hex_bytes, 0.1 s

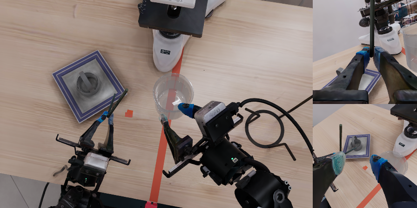R 29 551 122, -62 37 69, 78 21 59, 35. L -104 676 145, 36 -19 91, 90 33 -28, 5. Camera 815, 0 97 24, 100 0 0

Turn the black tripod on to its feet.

7A28357CD7BD80E8009EA7D37BC7E07EC7CA84FFFF
